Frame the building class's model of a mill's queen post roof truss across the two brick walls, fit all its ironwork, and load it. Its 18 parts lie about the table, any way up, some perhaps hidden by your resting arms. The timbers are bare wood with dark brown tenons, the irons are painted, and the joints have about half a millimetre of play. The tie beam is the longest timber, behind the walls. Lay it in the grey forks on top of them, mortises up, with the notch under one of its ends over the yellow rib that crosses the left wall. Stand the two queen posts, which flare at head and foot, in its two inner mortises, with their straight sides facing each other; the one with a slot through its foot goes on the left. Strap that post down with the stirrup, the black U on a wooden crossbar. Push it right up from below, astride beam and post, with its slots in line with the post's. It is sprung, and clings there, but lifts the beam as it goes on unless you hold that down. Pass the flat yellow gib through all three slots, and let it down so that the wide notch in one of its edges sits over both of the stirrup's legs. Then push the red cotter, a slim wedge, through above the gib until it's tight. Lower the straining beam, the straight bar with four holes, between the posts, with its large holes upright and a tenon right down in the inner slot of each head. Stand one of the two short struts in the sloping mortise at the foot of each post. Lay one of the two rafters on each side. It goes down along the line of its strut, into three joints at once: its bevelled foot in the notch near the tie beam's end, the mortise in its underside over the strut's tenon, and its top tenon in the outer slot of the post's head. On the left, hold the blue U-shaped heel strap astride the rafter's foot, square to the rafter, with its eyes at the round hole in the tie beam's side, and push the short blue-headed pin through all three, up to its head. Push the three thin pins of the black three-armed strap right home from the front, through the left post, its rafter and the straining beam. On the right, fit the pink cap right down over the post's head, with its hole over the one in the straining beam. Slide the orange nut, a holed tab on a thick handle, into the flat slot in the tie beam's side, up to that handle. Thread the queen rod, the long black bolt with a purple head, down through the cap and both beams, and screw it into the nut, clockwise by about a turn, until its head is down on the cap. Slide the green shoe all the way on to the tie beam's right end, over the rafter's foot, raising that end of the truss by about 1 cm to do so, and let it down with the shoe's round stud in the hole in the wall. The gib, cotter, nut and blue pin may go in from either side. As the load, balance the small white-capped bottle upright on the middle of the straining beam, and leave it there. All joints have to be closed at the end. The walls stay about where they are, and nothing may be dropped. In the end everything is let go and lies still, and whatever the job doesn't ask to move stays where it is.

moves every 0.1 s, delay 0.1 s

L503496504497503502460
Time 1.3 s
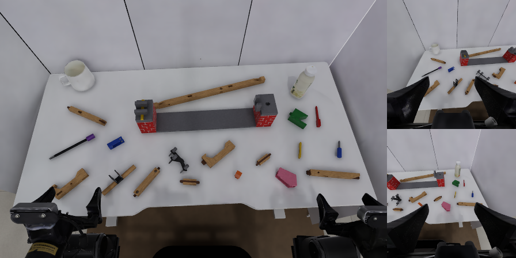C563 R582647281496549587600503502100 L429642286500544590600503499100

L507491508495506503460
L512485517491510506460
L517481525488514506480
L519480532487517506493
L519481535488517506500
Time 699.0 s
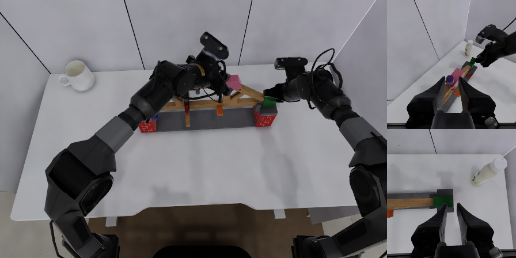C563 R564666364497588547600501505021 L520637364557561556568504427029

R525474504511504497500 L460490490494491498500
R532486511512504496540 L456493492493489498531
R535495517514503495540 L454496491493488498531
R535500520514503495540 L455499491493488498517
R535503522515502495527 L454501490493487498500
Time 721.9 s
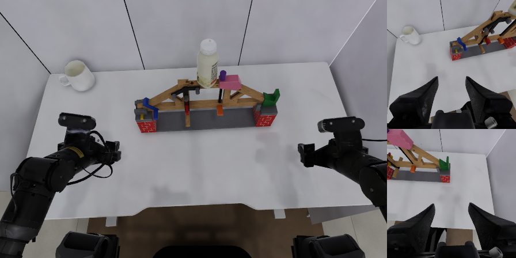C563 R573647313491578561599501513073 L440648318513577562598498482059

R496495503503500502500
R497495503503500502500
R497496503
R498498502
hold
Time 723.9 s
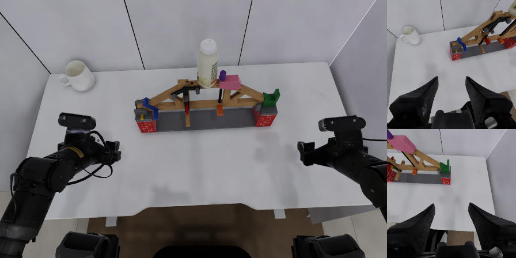C563 R572646314491577564599502513073 L440648318513577562598498482059

done
